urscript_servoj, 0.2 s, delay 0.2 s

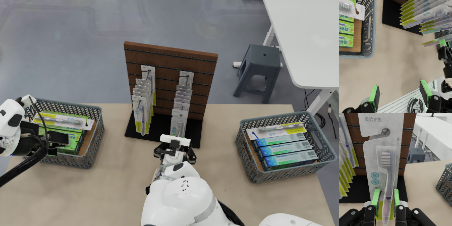R joints 18 7 28 -122 -94 126 125, 581 -61 198, 92 -21 -33, -21 -98 1, 20. L joints 15 -22 -15 -128 -43 117 13, 507 276 281, 26 -55 -79, 0 -82 57, 70. Camera 146 5 956, 59 -4 -81, -2 -100 3
servoj([0.3085, 0.1287, 0.4802, -2.1253, -1.6421, 2.2011, 2.1750]) # right
rq_move(191) # right
servoj([0.2629, -0.3871, -0.2603, -2.2302, -0.7569, 2.0409, 0.2330]) # left
rq_move(36) # left

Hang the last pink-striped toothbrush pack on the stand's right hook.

servoj([0.2994, 0.1742, 0.4633, -2.0875, -1.6805, 2.2106, 2.1841]) # right
rq_move(255) # right
rq_move(37) # left
